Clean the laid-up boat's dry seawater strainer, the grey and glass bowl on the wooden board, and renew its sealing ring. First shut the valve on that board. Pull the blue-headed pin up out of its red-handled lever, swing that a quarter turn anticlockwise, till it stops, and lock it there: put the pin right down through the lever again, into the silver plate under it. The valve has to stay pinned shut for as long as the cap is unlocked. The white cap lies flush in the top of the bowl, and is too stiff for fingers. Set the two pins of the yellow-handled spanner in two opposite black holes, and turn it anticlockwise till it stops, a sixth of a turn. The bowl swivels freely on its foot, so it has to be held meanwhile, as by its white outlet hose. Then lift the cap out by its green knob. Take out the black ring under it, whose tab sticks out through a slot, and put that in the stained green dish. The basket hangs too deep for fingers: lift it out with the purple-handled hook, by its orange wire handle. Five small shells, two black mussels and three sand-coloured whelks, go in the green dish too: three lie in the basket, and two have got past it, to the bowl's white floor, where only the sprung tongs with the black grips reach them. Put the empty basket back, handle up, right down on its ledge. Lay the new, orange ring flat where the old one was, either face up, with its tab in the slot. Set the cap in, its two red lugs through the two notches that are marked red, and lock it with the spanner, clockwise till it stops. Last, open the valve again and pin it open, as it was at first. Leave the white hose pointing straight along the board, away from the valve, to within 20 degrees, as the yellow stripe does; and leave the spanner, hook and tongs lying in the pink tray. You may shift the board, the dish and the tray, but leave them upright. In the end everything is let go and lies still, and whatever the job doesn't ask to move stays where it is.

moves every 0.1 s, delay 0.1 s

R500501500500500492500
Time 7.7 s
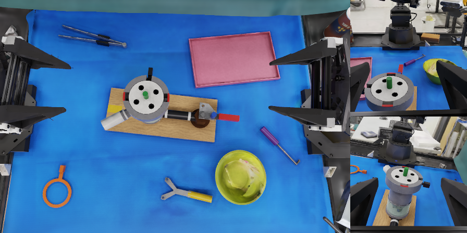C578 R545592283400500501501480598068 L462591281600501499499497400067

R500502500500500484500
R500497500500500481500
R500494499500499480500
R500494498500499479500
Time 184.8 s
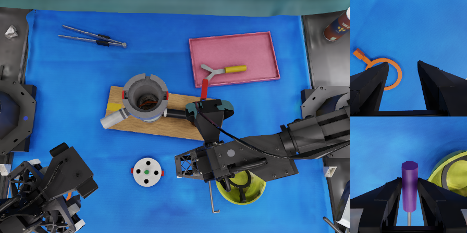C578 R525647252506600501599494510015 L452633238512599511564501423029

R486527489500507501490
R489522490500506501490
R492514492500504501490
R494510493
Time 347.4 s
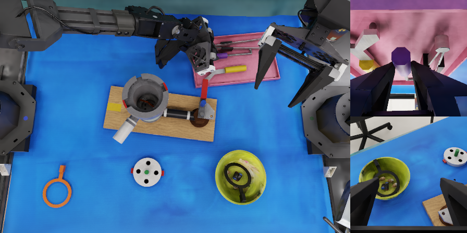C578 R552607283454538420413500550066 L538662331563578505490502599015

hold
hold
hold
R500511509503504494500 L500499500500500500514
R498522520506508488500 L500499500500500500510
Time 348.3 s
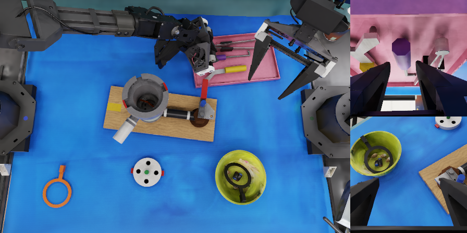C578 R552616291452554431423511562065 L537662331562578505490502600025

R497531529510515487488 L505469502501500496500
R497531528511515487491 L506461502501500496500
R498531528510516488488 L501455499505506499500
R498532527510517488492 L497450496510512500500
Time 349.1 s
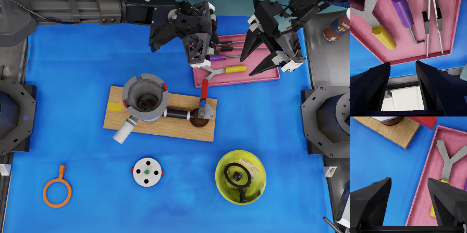C578 R550637312451581468461513591038 L534645328560580503511487599025

R501525511506510494500 L492476494509512501500
R500521509506508496500 L493482494506509502500
R499518506505505498500 L494485495505508502500
R498516505505504499500 L494487497504507501500
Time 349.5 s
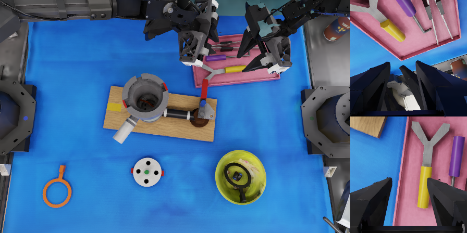C578 R549645317452586481475508597037 L531639326558582502526479594025

R499514503504503500500 L496487497504505500500
R499512501503502500500 L496489497503504500500
R499511501503501499500 L496489498503504501500
R499510500502501499500 L497489497503504501500
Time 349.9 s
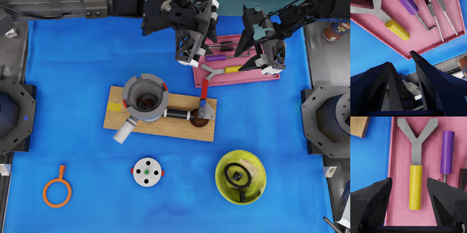C578 R549649320451586487481504598037 L530637325556583502533476592025

R499510500503501500500 L497489498503504500500
R500509500 L498488499503504499500
R500506499 L499489499502502499500
R501504497 L499492500
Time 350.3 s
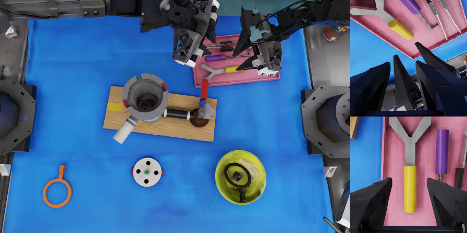C578 R548651321451587491484501599037 L529636324555583501537474589025

R501503496 L500493499
R501503496 L500494500
R501503496 L500494500
R501503496 L500495500
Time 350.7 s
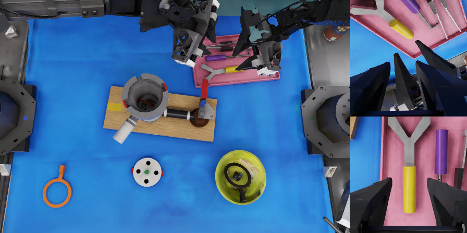C578 R548651321451587491484501599037 L529635324555583501537474589025

R501502497 L500497500
R501502498
R501501499
hold
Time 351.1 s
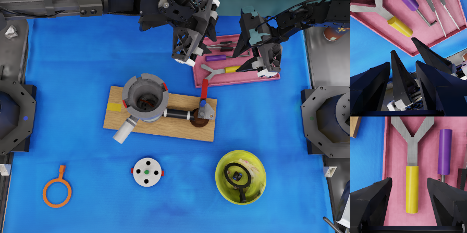C578 R548652320451587490482501598037 L529634324556583502537473589025

hold
R497514498499501498493 L498491497505507500500
R494529496497501496493 L495482494509514500500
R493530497498500498494 L491476491512519501500
R493524501 L488477490512520503500
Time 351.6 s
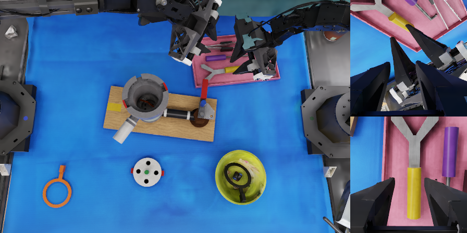C578 R547658319454588489482503598031 L528631322556583501546468583025

R495518504501502502500 L487479490511520504500
R496516504 L486480489511520504500
R497509503501502501500 L486479490511520503500
R497503502 L486478489511520503500
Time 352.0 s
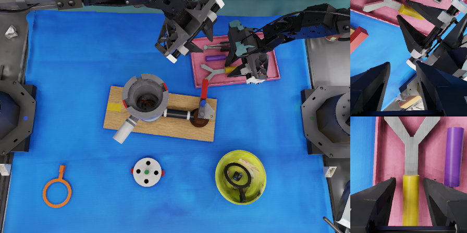C578 R545664320453588490482501598029 L523623318552585499567460563025

L484482488511520504500
L483484488511521504500
R499498501 L481486487510521504500
R499498500 L480489486509521504500
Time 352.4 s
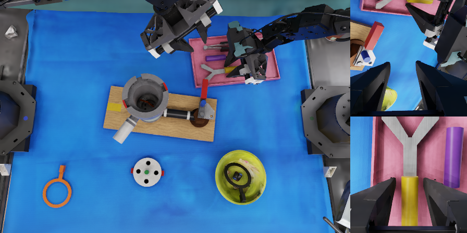C578 R545665320453588491483501598029 L517616314548588497581456538025

R499498501 L479493486509521504500
L478495485509520504500
L486499490506513503500
R499499501501500501471 L488500491505512503500
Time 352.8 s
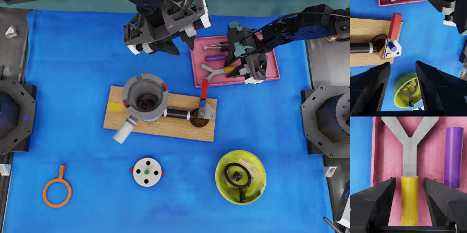C578 R545665320453588491483501599029 L510612309544590495589457512025

R499499501501500501471 L487502492506513503500
R500499500500500501484 L487502491506513503500
R501500500500500501485 L492504494504509502500
R501500500500500500485 L494504495503508502500
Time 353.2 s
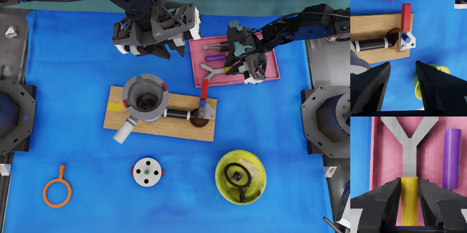C578 R545665321452587491483501599016 L505611305542591495591458497025

L494505497502507502500
L494504496502507502500
L494504495503507502500
L494504495503508501500
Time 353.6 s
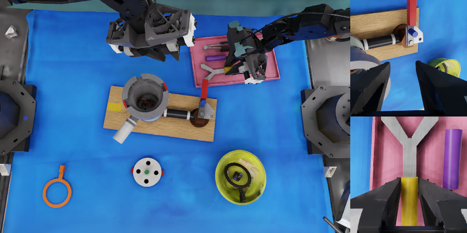C578 R545665321452587491482500598016 L503611304540591494591459488025

L494504496503508501500
L497505497502505501500
L499506499
L501506500
